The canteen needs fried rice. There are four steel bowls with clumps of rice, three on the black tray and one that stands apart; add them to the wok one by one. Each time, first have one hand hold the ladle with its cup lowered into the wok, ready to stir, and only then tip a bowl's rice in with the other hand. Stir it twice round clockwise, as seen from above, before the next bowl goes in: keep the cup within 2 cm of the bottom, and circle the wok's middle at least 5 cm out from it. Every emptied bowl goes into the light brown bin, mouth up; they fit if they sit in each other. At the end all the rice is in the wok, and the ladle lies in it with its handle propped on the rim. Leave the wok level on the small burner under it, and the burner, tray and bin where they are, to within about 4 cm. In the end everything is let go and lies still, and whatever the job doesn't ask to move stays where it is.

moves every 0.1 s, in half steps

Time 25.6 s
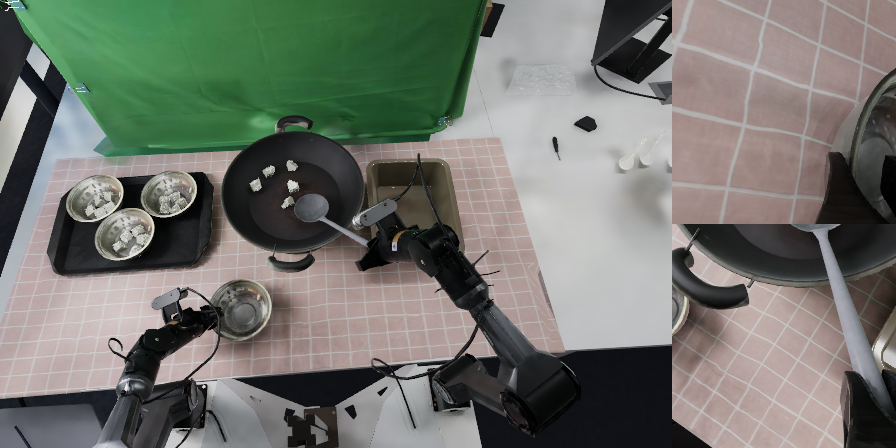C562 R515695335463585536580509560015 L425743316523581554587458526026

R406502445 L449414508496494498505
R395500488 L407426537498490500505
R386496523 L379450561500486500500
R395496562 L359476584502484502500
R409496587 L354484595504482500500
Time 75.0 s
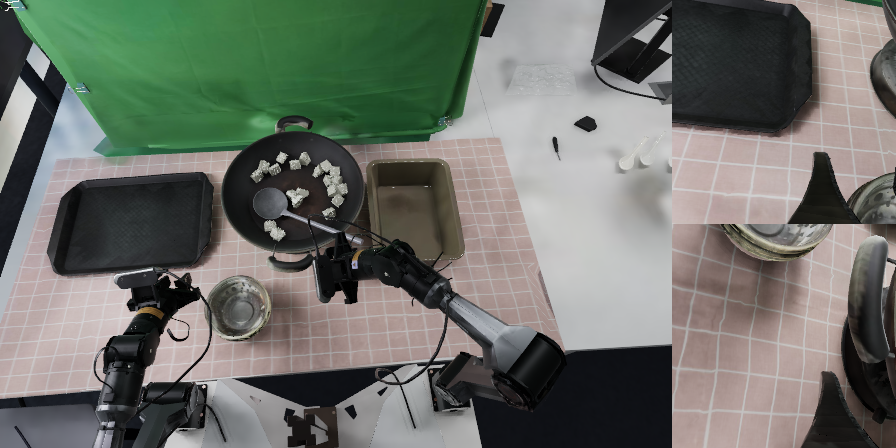C562 R490709327446581522473459587041 L413710326496562578598487515040

R398584418540406447505 L500502504
R392598422536406451500 L500502504
R387608425534408452500 L502502504
R409596437527424460500 L502502504
R430580448521440467500 L500502504
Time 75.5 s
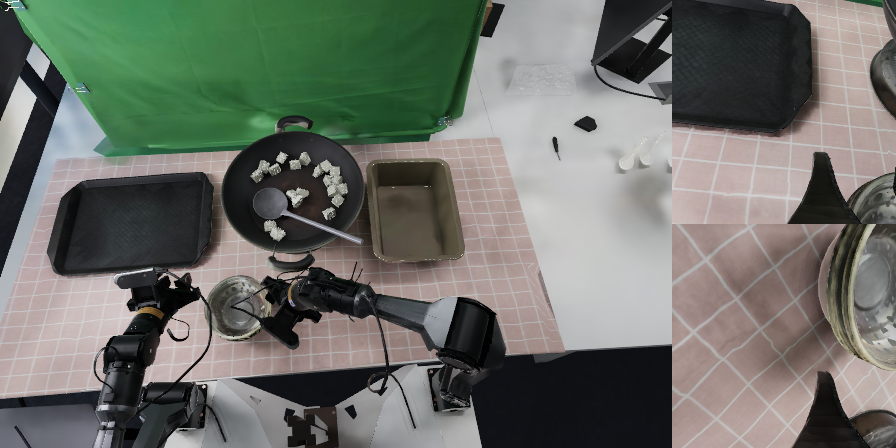C562 R466726314459590514419458541044 L413710326496562578598487515040

R468550469512464479500 L502502504
R495532482503482486500 L500502504
R511522487499494488500 L500502504
R513518489499498490500 L500502504
R515518489497498490500 L502502504
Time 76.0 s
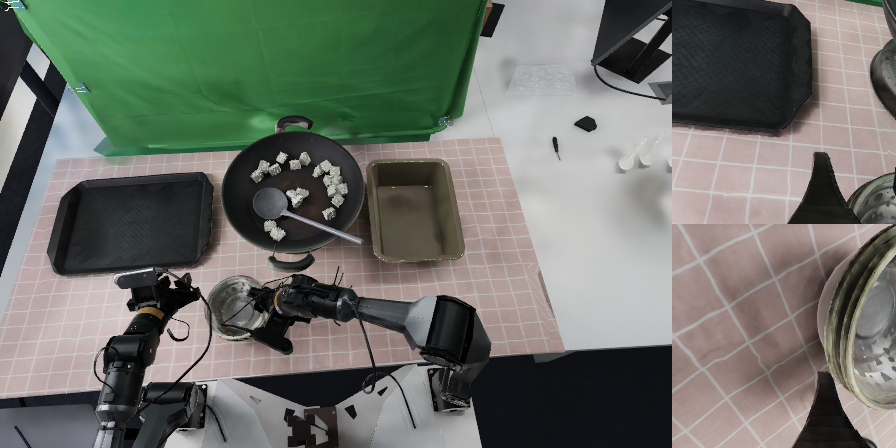C562 R462729313461591513414459530044 L413710326496562578598487515040

R515520489497498490500 L502502504
R515520489497498490500 L500502504
R515520489497500490500 L500502504
R515520489497500490500 L500502504
R517520489497500490500 L502502504
R515518489497498490500 L502502504
R515520489497498490500 L502502504
R515520489497498490500 L500502504
R517520489497500490500 L500502504
R517520489497500490500 L500502504
R517520489497500490500 L502502504
R517520489497500490500 L502502504
R517520487497500490500 L502502504
R517520487497500490500 L500502504
R515520489497500490500 L500502504
R515520487497500490500 L502502504
R517520487497500490500 L502502504
R517520487497500490500 L500502504
R517520487497500490500 L502502504
R517520489497500490500 L500502504
R507542490497500490500 L500502504
